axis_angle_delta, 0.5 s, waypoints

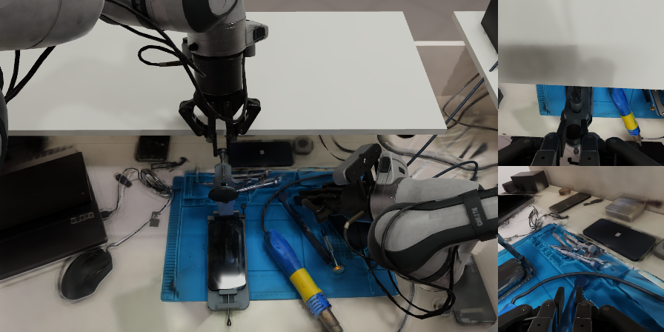R 491 -111 61, 44 71 -55, 75 -62 -20, 18. L 472 45 239, -29 -1 -96, 4 -100 0, 19. Camera -62 1 838, 64 0 -77, 0 -100 0

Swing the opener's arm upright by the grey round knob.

right position: 0.0 0.0 0.0; rotation: -0.53 0.82 -0.22 0.1; gripper: 1.8
left position: 2.0 -0.1 -0.3; rotation: -0.03 1.00 -0.03 6.3; gripper: 0.0
